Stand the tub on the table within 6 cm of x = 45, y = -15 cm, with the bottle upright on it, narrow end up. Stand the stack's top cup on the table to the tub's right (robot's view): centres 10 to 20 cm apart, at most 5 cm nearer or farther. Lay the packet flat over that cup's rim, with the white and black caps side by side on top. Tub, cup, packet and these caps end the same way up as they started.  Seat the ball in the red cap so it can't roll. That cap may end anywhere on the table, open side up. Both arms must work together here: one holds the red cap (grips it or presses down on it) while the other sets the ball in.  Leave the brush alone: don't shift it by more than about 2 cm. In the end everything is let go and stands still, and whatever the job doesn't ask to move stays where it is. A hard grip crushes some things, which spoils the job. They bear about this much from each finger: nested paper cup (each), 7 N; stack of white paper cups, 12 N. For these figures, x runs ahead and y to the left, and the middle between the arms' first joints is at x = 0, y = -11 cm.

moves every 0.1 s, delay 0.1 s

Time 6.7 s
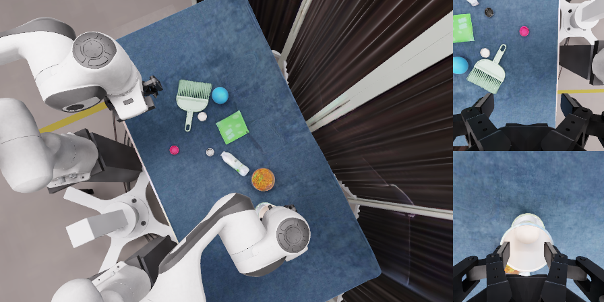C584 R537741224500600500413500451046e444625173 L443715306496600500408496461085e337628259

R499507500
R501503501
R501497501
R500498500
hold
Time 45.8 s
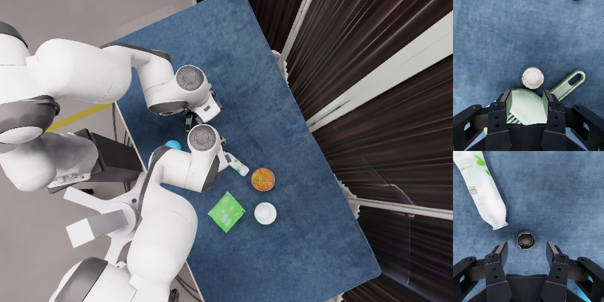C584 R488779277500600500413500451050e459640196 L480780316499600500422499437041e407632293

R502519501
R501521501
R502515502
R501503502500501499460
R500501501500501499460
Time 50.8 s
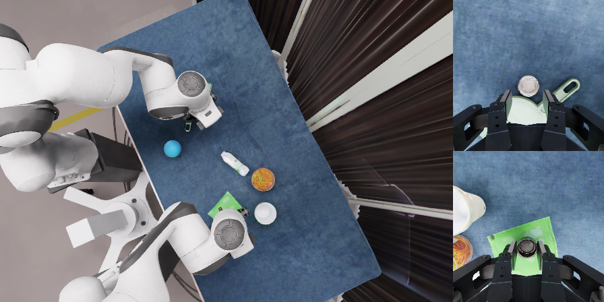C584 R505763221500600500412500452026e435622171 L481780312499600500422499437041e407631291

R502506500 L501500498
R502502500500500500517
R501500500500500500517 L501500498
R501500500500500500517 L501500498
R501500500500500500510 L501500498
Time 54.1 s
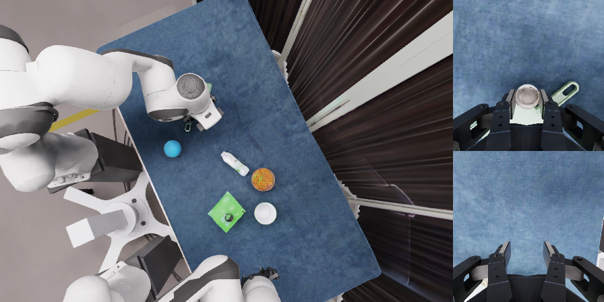C584 R525750179500600500409501459043e428620162 L481779311500600500422501437030e406631290

R501500497 L500494499
L500497499
hold
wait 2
L503494491
L505489482500501500490
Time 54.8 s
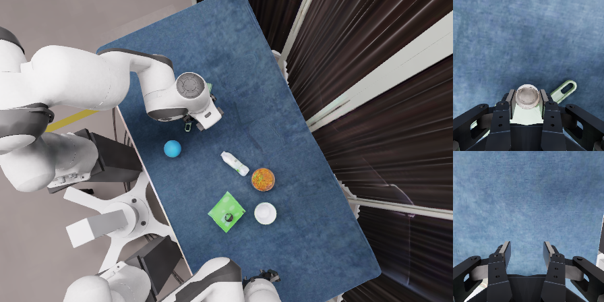C584 R525750178500600500409500459043e429620162 L481777310501600500422501437030e405630289

L507484472500502501490
L506483470
L506483471500501500490
L507484471500502500490
L506484470
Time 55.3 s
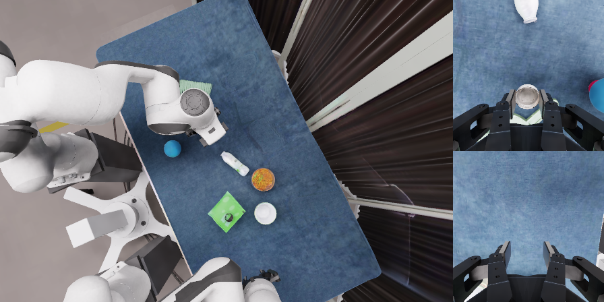C584 R525750178500600500409500459043e429620162 L485770297500600500420500440030e401627284

L507484471500501500490
L508484471500502500490
L507486471
L508489469500501501490
L508491469500502500490
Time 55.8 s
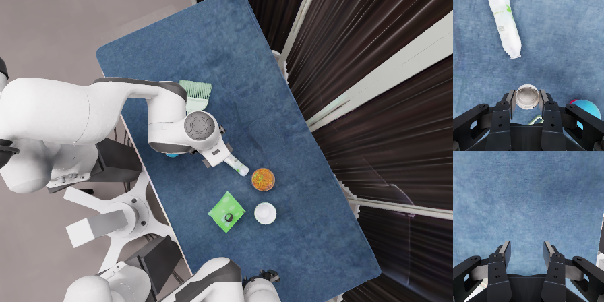C584 R525750178500600500409500459043e429620162 L489762281500600500418500443030e398625278

L508494468
L508496468500502500490
L509498468
L510499468500501501490
L509500468500502501490
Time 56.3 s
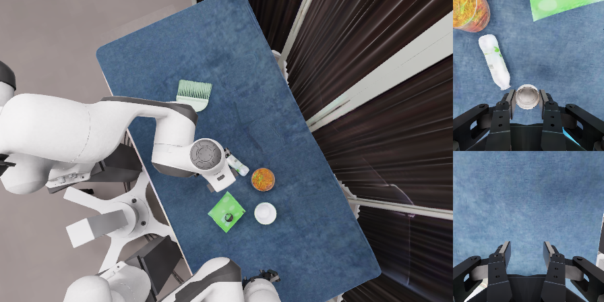C584 R525750178500600500409500459043e429620162 L493760261500600499416500446030e400626275

L509500468
L509500469501501500490
L510501469501502500490
L510501468
L510501468501502500490
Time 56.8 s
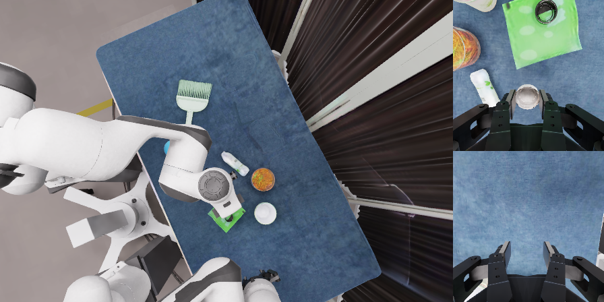C584 R525750178500600500409500459043e429620162 L498760244500600499414500449030e405628272

L506500482
L505500485
L505500486
L506501480500501500490
L504501486
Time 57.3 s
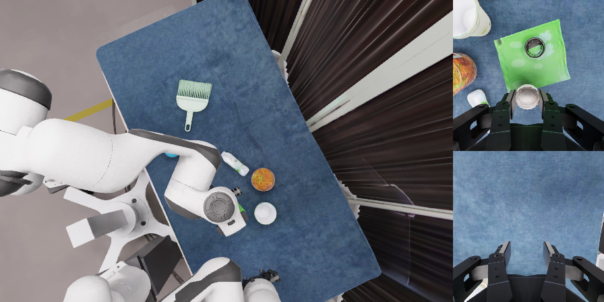C584 R525750178500600500409500459043e429620162 L500760233500600500413500451030e409631270

L503504495
L503506496
L503508493
L504506493
L503505496
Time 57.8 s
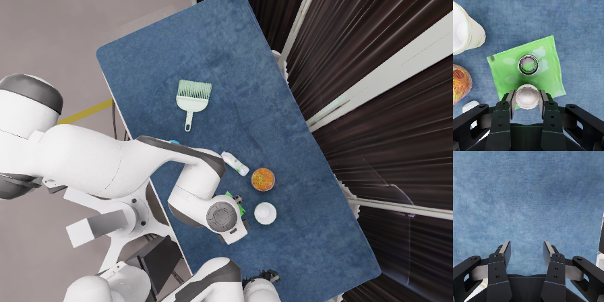C584 R525750178500600500409500459043e429620162 L501763229500600499413500451030e412633269

L503502498501501500490
L501504499
L501506501
L501506501
L502503500500500499514
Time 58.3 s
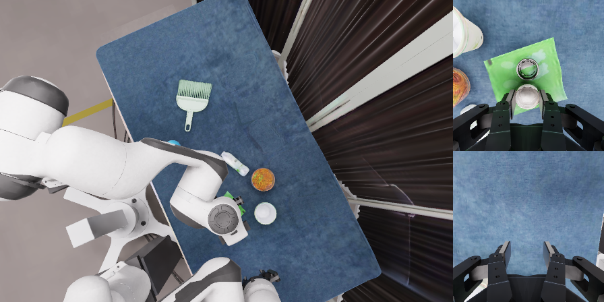C584 R525750178500600500409500459043e429620162 L501765229499600500412499452030e414634269

L501501500500500499513
L500501500500500500513
L500501500500500500506
hold
hold
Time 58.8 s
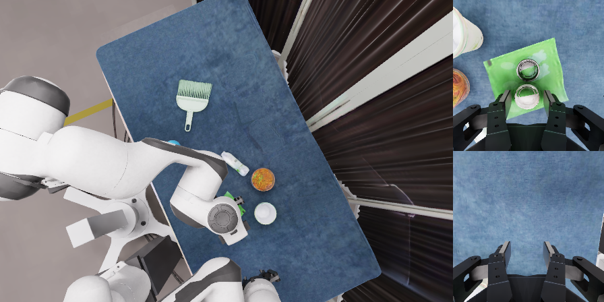C584 R525750178500600500409500459043e429620162 L502765229500600500412500452043e413633269

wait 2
L501490501
L501480501
R502502510500500500540 L501477512496497497500
R503505521500499500540 L500483521492495494500
R505508532500499500538 L500498532489494491500
R506509534500498500529 L501504531488494490500
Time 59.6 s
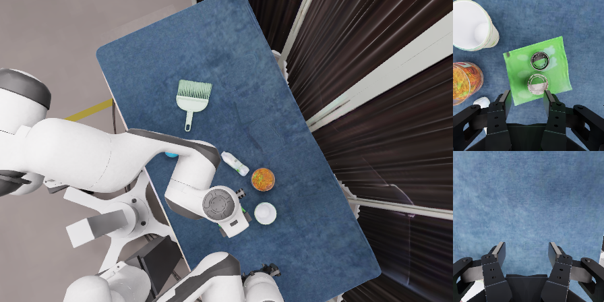C584 R526751185500600500409501458065e431621164 L504758237509599491416502446043e408630272

R507507533500498500520 L502505528487494490517
R506507532500499500511 L502504529487494490517
R506507533499498500500 L502507529487494490514
R506508533 L503509527488493490505
R507507533500498501500 L504514525487493489500
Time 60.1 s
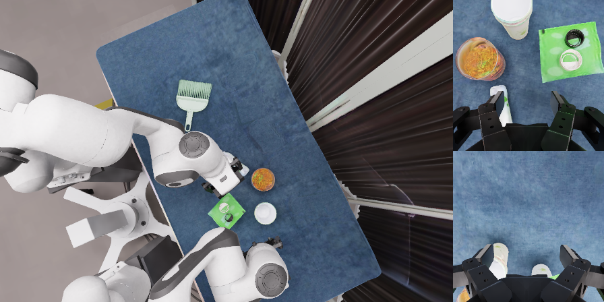C584 R528755203501600500411501454085e440623167 L506761253529592472424503435060e406632285

R507507533 L504516524487494489500
R506507532500498500500 L503519524487494489500
R505507534 L504520523488493489500
R505506533499498500500 L505520522488493489500
R507507532 L504520521488494489500
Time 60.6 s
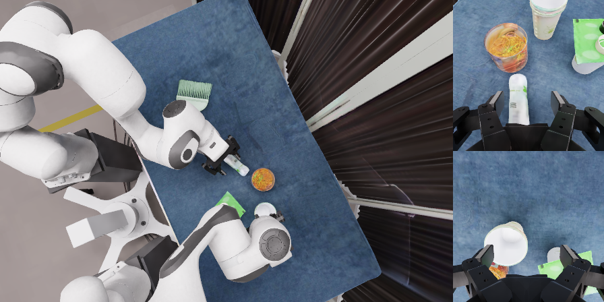C584 R530758221501600501413501450085e448626172 L508771266549576458434501425060e410649319

R507507532499498501500 L502511512493497493500
R506507533 L499501503
R506508533500498500500 L500493494
R506508533 L501494495
R504506518 L499501501
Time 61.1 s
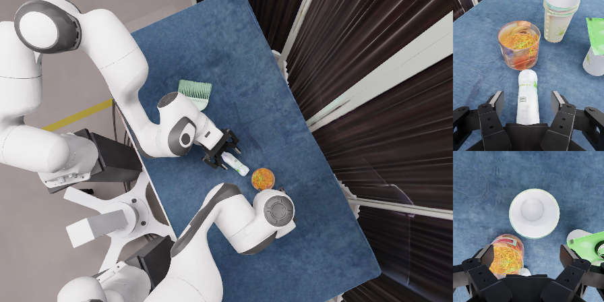C584 R533762238500600501415501447085e457631177 L509773268555570455436500423060e406667338

R504506516499499500500 L498502503
R504506515
R504508522499499500500 L500498497
R502506513
R503504507
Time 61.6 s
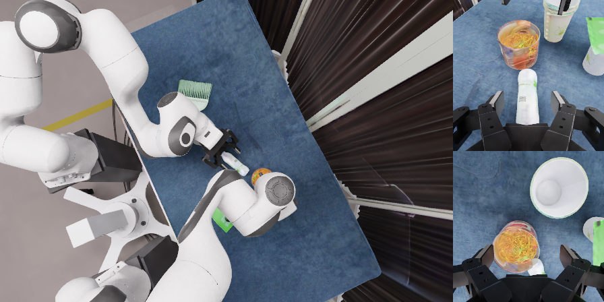C584 R534765247500600501416500446085e462635182 L509774269555570455436500423060e406668338

R503503506499499500500
R502505510
R502506509
R503504506
R503504505 Le501495497
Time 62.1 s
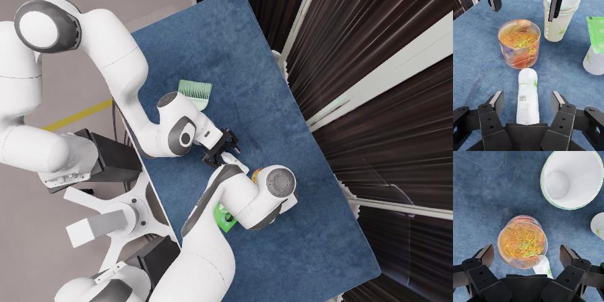C584 R535766250500600500417500445085e463637183 L509774269555570455436500423060e406668338

R502504506 Le501495497
R501504506500499500500
R501503503
R502502501 L502499500
hold
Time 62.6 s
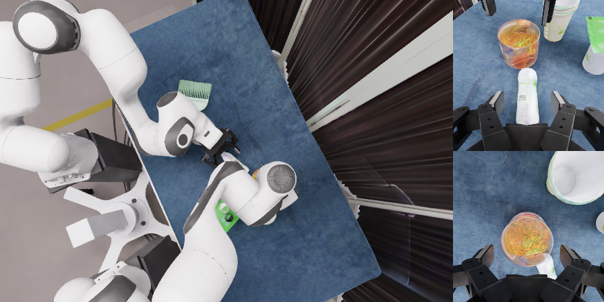C584 R535767252500600501417500444085e465638185 L509774269555570455436500423060e406666337

hold
hold
hold
hold
hold
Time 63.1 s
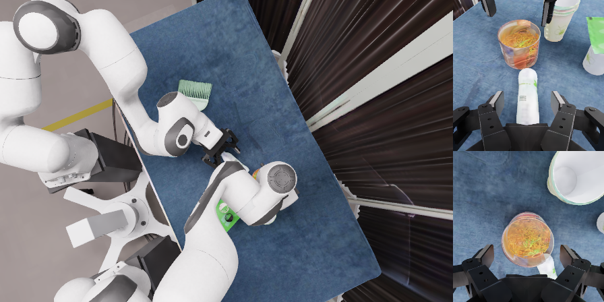C584 R536767253500600501417500444085e465639185 L509774269555570455436500423060e406666337

hold
hold
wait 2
R499509500 L502509498
R499519500 L504518496
R500527500 L508525493500499500500
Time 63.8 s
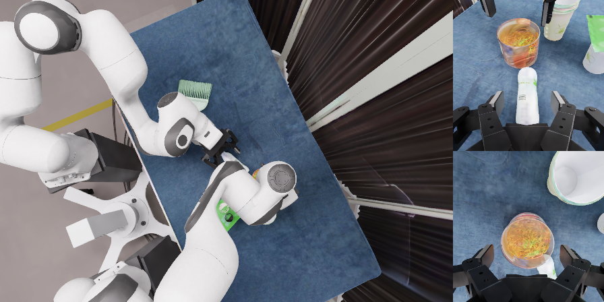C584 R535771252500600500417500444085e466640186 L509777268554571455436500423060e407669338

R501527500 L510526493
R501518501 L508518496
R500511501 L506511498
R500504501499500500460 L503504501500500500460e503500498
R501501500499500500460 L501502500500500500460e502498498
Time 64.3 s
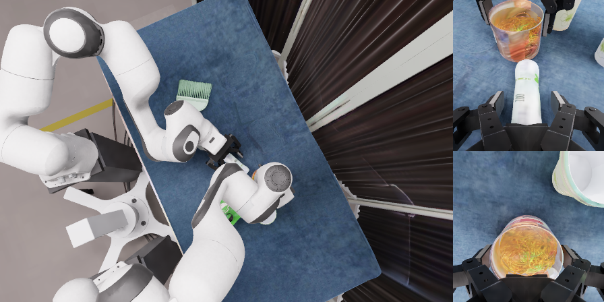C584 R535780252500600500417500444080e470644188 L512785266555571455437500422056e413678338

R501500500500500500460 L500501499500500500460
R500500500500500500460 L500499499500500500460
R500500500500500500460 L500500500500500500463
R500500500500500500460 L500500500500500500467
L500500500500500500467
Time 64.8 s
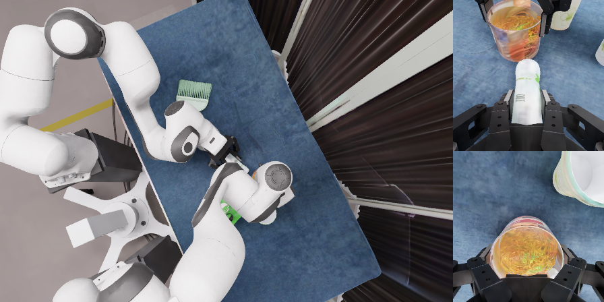C584 R536780253500600500417500444077e470644188 L512785266555571455437500423033e413677338

L500500500500500500467
R500494500 L500494500
R500488500 L500487500
R499474500 L500475500
R498466500 L499468500
R498477499 L499479500
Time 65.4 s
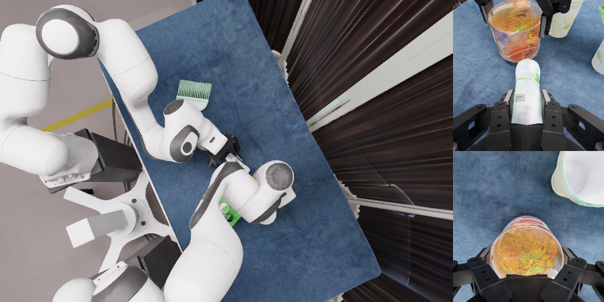C584 R536771253500600499417500444077e468642187 L512777266555571456437501422033e412672336

R498494499 L498494500
R499506500 L499504499
R500502502 L500502500
R501497501 L502498500
R500497500
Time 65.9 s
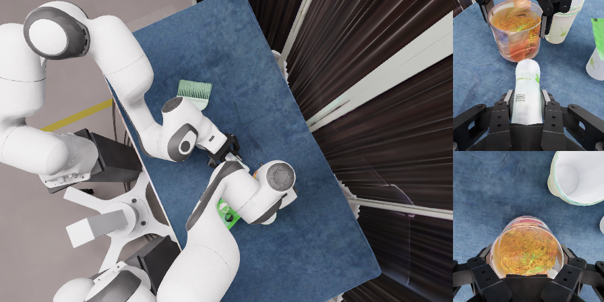C584 R536770253500600499417500444077e466640186 L512775266555571455437500423033e410667335

hold
hold
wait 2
R492492501 L498497509503502501490
R485484502 L497493518506504501490
R477475502 L495488525508505502490
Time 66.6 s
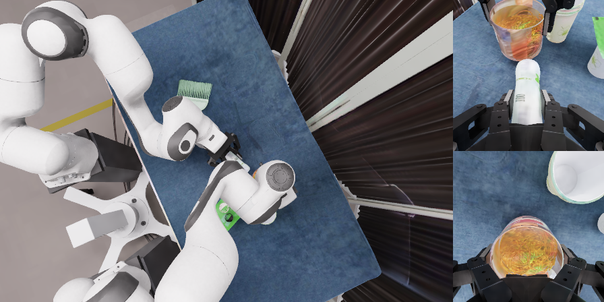C584 R533767253500600500417500444077e463638185 L512774270553573457435504424033e409662332

R475474501 L494487526508506502490
R474476501 L493489527508506502490
R474478501 L494489528508506502490
R472481502 L494488528509507502490
R470483502 L494488527509507502490
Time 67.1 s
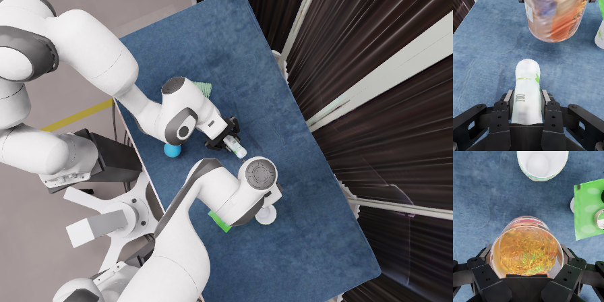C584 R520754254500600500417500444077e451629181 L509767285547581464426514434033e404644319

R467489502 L497493515505503502490
R466493502 L500499503
R466502502 L501503497
R467508503
R472518502
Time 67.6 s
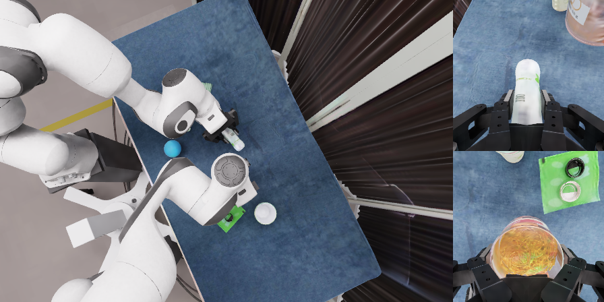C584 R502753255500600499417499443077e442626179 L508766289545583467425515436033e402638313

R478524502
R485530502
R490533502
R496520502
R498516501
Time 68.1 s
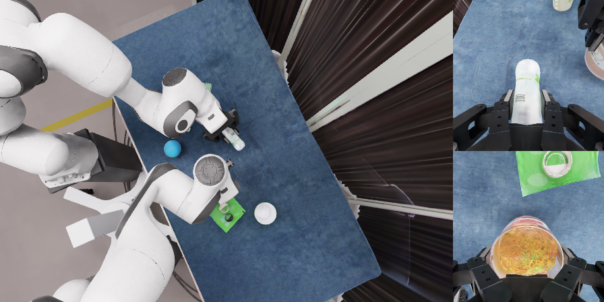C584 R493767256499600500417499444077e445627183 L508766289545583467425515436033e402638313

R497516501
R494522502
R497515501
R502508501
R502507501
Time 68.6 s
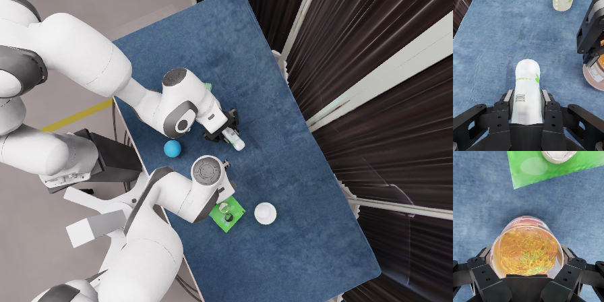C584 R492773256499600500417499444077e449630186 L508766289545583467425515436033e402638313

R499511501
R500511501
R501508501
R501505501
R501506501
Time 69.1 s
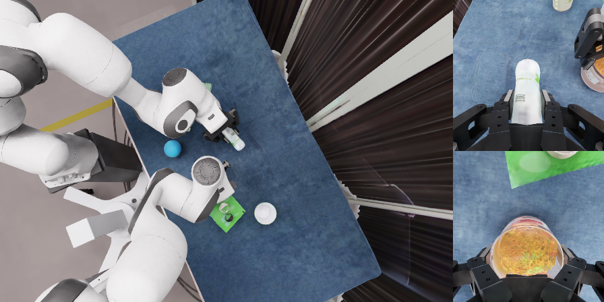C584 R491778256499600500417499444077e451632188 L508766289545583467425515436033e402638313

R501507501
R502507501
R501504501500500499514
R501501501500501499507
R501500500500501499507
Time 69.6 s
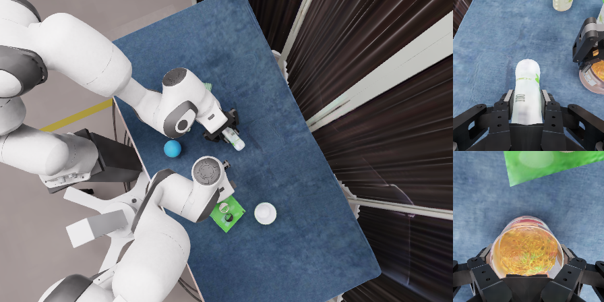C584 R491780256500600500417500444083e453633189 L508766289545583467425515436033e402638313

hold
hold
hold
hold
hold
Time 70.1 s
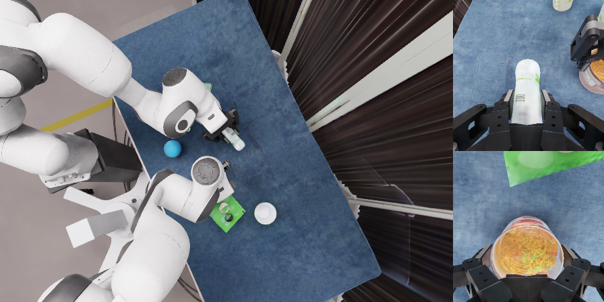C584 R491780256500600500417500444084e451632188 L508766289545583467425515436033e402638313

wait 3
R500490500
R500479500
R499467498
R499465496
R504475485 L498496496505504500490
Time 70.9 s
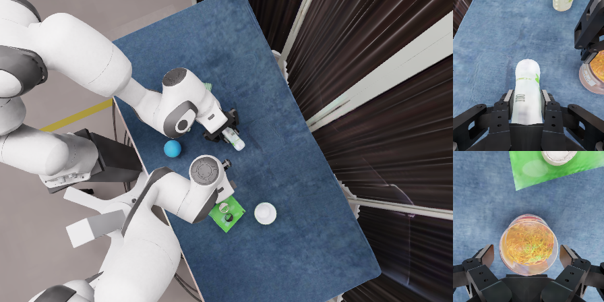C584 R492768256501600500417501445084e446628184 L508766289545583467425515436033e402637310

R509484475500501502500 L496493493509507501490
R512492468500502501500 L494488489514509503490
R512492469500502501500 L493487489516509503490
R511493470500502500500 L492488490516509503490
R512493470 L491491491515510504490
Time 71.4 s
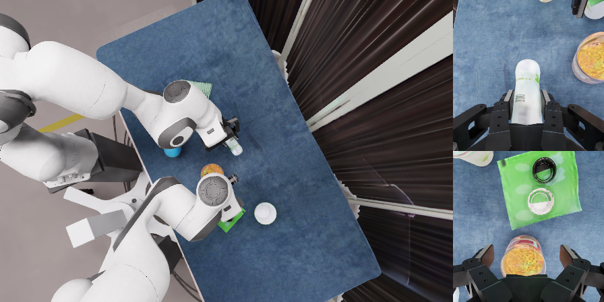C584 R498763241500600499415500448084e438624176 L506760283539590480415527455033e401630293

R512493469500502501500 L492491493515510504490
R511493470 L494488492516509503490
R512493469500502501500 L492490491516509502490
R512493469 L491491490516509503490
R511493469500502500500 L492492492516509503490
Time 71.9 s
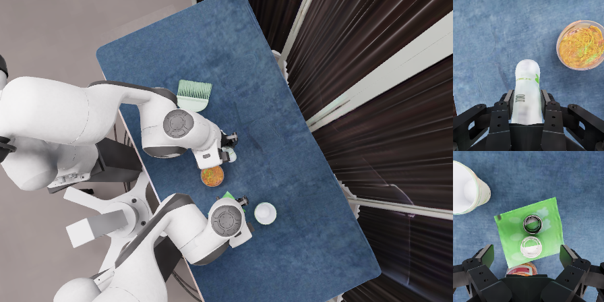C584 R505759225500600499413500451084e433622171 L503755278532595499407531481033e396625279

R511493470 L493492491517509502490
R512493470501502500500 L493493489516509502490
R512493469 L492495489516509502490
R512493469500501501500 L493495489516510502490
R511493470500502501500 L493496488516510502490
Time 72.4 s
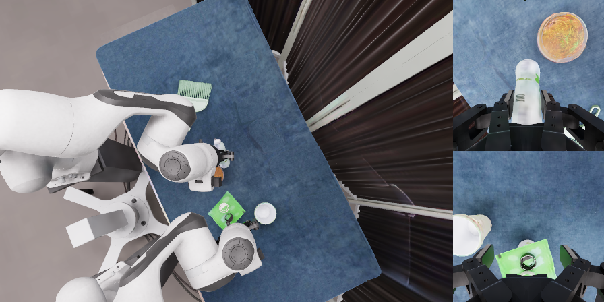C584 R511756210501600500411501454084e430621167 L499752272529594519404529506033e392623274

R512493471 L492498487516509502490
R513493469500502500500 L492498487516509501490
R512493469 L493499487516510501490
R512493469500502501500 L493500487516510502490
R512493470 L494502488515509501490
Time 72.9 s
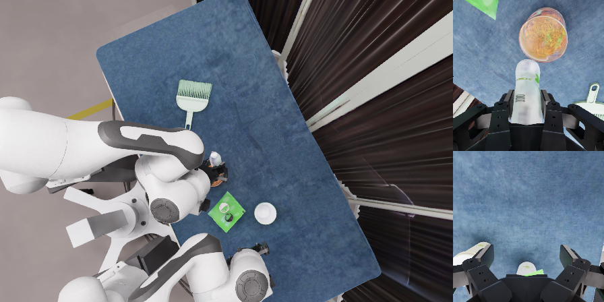C584 R519752192500600500409500458084e428620163 L495751264532585541408518535033e392623270

R511494473500501501500 L495503488513508501490
R507496483 L496503493509505501490
R502498494 L497504493511506501490
L497506492513509501490
L496506492509506500490
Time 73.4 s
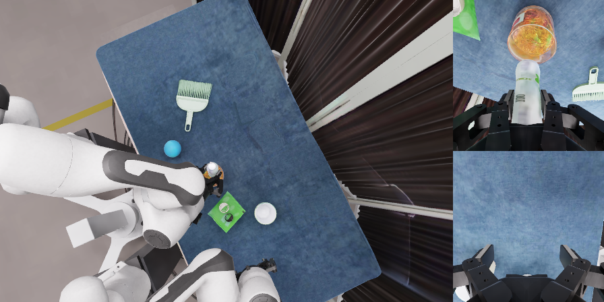C584 R522751185500600500409500459084e428620162 L492753259536576554414505551033e395624268

L498506496505503500490
L501505502504503500490
L500509499504503500490
L499508496504502499490
L500505497504502499490
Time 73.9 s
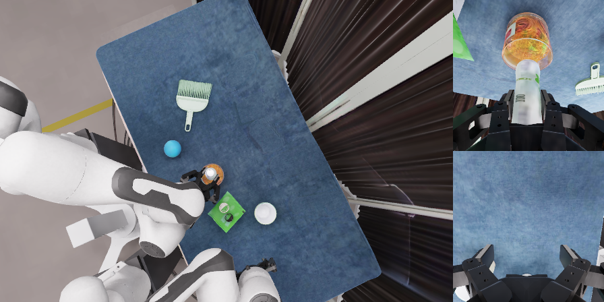C584 R522751185500600500409500459084e428620162 L491757257538572557416501555033e399626268

L500505499
L501507501
L501505502
L501502501
hold
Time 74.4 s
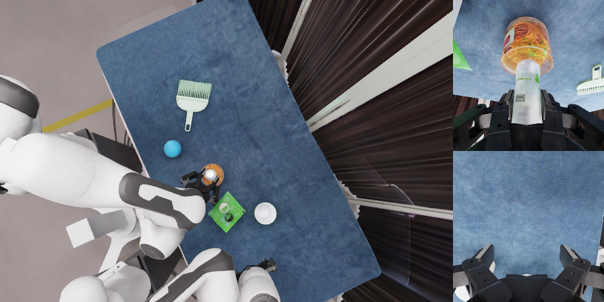C584 R522751185500600500409500459084e428620162 L491759256539571559417500556033e403627268

hold
hold
L500499500500500500537
L500499501500500500537
L500499501500500500536
L500500500500500500527
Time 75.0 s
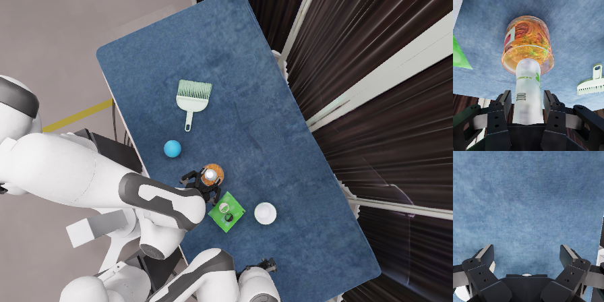C584 R522751185500600500409500459084e428620162 L491759257540571559417500556051e402627268

L499501500500500500519
L500501500500500500510
L497495496
L495490491
L490482486
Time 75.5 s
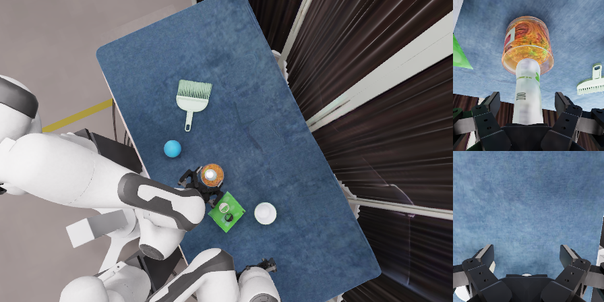C584 R522751185500600500409500459084e428620162 L491758255540571558417500556070e400627267

L488480485
L488479486
L490480487
L490479488
L490478487
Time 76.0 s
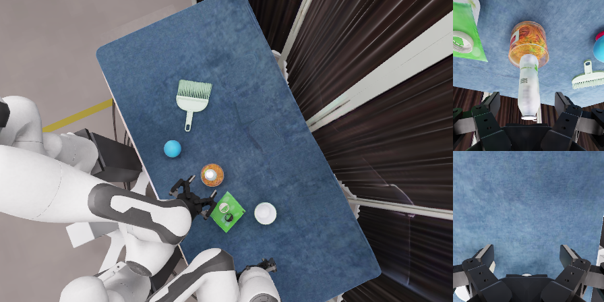C584 R522751185500600500409500459084e428620162 L486747247540570559417500556070e390623264

L493487492
L497497498
L499504502
L501502501
L501499499
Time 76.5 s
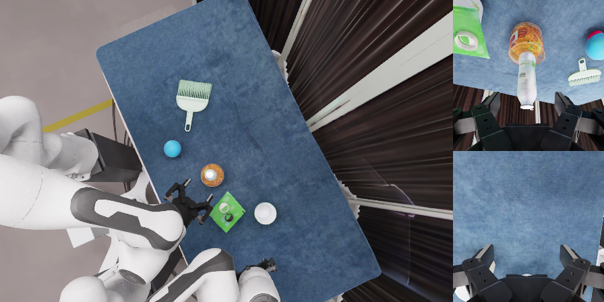C584 R522751185500600500409500459084e428620162 L484744246539571559417499556070e386622263

hold
hold
hold
hold
hold
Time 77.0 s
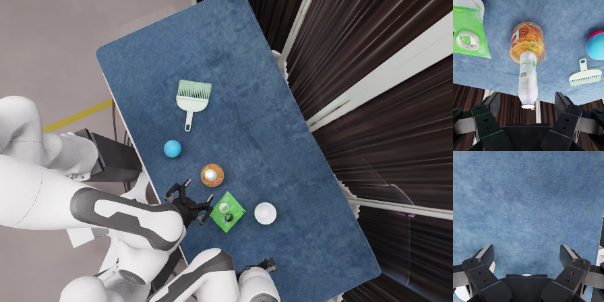C584 R522751185500600500409500459084e428620162 L484743245540571559417500556070e386622263

hold
hold
hold
hold
hold
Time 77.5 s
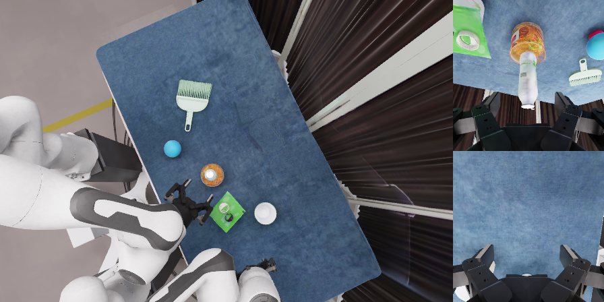C584 R522751185500600500409500459084e428620162 L484743245540571559417500556070e385622263

hold
hold
hold
